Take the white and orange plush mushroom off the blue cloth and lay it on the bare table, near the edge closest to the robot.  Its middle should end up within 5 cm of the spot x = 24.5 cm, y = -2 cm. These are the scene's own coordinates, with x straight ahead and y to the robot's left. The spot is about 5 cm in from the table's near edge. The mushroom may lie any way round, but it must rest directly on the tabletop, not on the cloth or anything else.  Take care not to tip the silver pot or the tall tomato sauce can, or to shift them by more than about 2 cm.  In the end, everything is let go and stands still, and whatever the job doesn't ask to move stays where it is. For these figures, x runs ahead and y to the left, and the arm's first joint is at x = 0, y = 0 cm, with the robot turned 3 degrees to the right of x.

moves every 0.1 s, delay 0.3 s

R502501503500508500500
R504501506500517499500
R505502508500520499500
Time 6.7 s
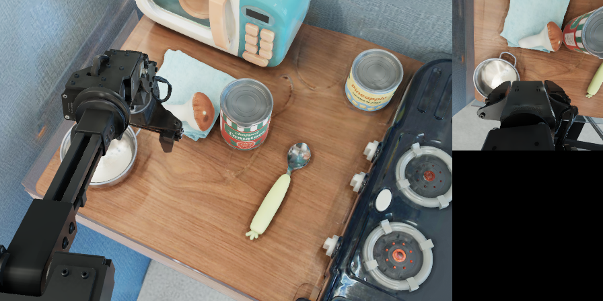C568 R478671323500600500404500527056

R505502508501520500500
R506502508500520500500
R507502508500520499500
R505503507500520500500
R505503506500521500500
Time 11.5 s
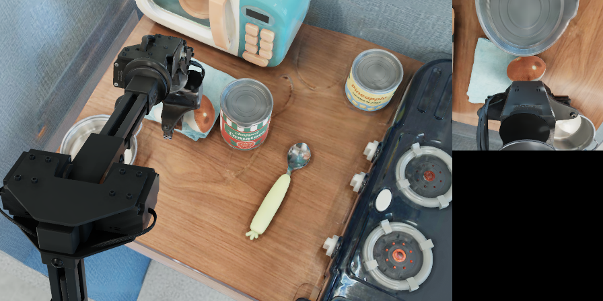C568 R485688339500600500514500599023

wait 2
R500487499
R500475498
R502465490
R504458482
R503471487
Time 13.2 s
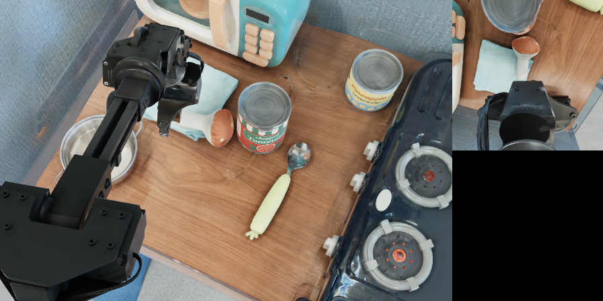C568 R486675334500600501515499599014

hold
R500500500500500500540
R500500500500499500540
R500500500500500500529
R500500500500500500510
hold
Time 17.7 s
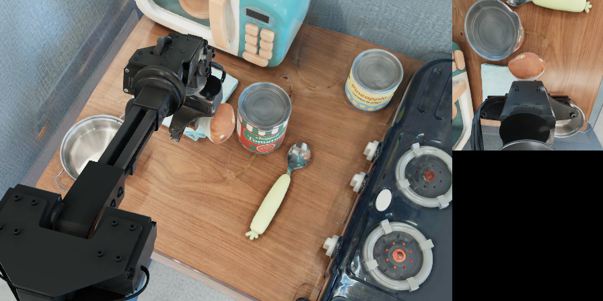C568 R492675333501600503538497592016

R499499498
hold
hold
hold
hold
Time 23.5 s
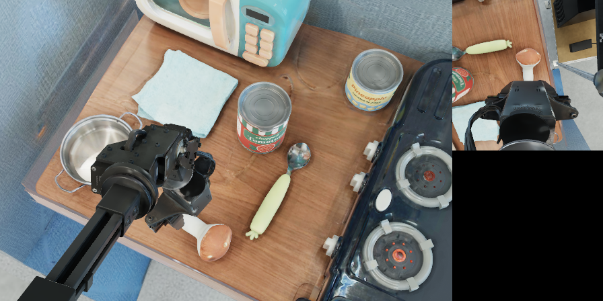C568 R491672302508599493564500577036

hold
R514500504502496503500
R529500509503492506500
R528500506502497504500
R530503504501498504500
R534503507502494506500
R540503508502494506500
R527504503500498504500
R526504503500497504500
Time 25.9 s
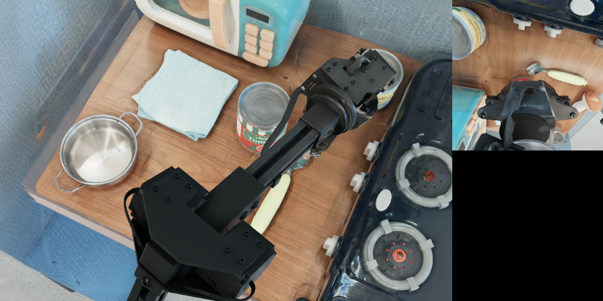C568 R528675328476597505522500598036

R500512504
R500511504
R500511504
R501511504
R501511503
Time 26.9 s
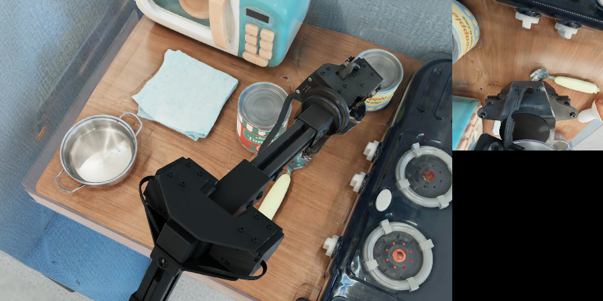C568 R526683330474597504521502598036

R502504501
R501502501
hold
hold
hold
R495504502
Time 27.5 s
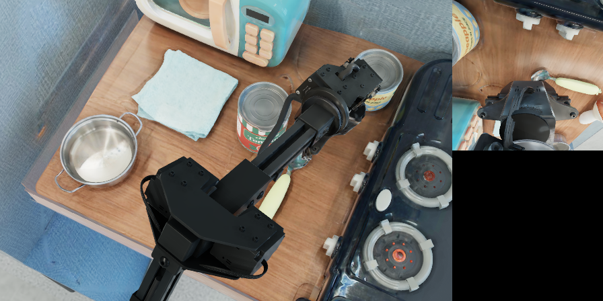C568 R527684331475597504521501598036

R490507503
R490506502
R489503501
R490500500
R493499499
R493498501
R492497502
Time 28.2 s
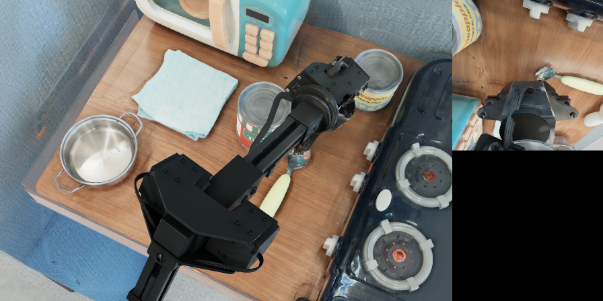C568 R524686333476597505520500598036

R492498501
R492498502
R491498501
R492498501
R494498501
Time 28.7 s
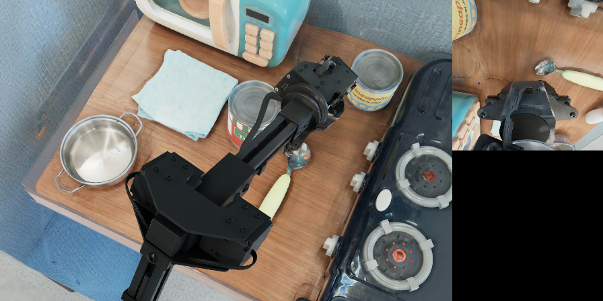C568 R520686333475597505520500598036

R498498500
R499498499
R499498499
R500498499
hold
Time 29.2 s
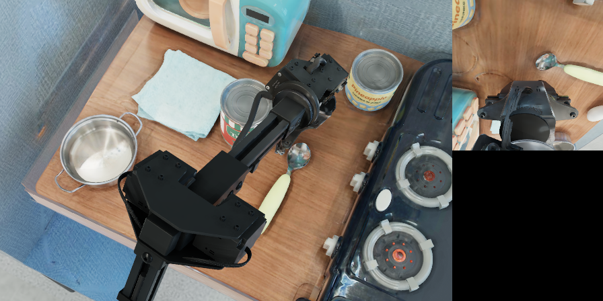C568 R518686334475597505520500598036

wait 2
R508494498
R517488496
R520474495500500500520
R523461493500500500520
R519452495501500499512
R515448497
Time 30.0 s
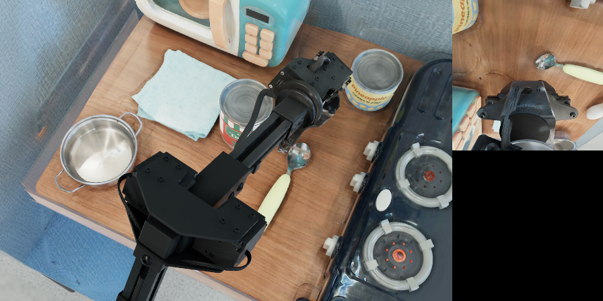C568 R520683333475597505521500598040

R509468497
R506489497
R503499496
R502500496
R503501496
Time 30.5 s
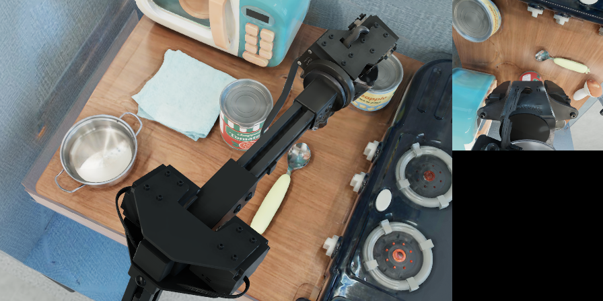C568 R526664333475596509520496598056

R503502496
R502501498
hold
hold
hold
hold
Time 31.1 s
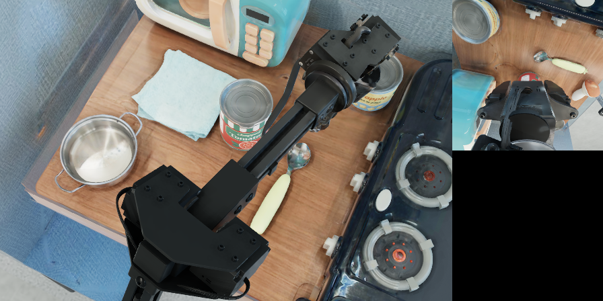C568 R526664332475597507520498598056

hold
hold
hold
hold
hold
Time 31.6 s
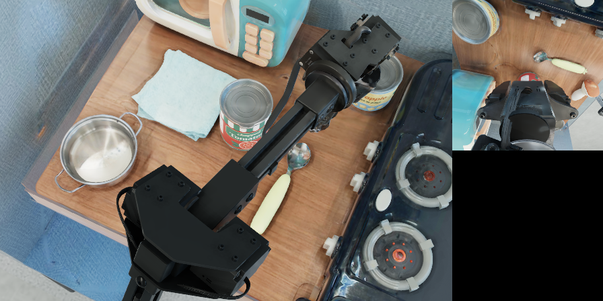C568 R527664332475597507520498598056

hold
hold
hold
hold
hold
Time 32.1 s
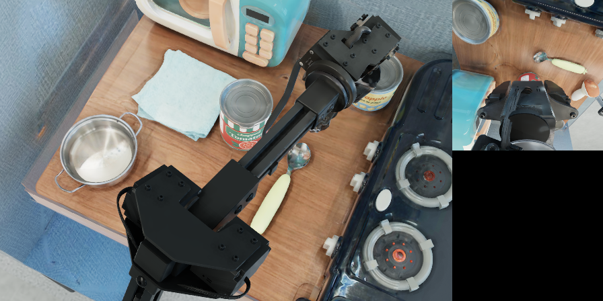C568 R527664332475597507520498598056

done
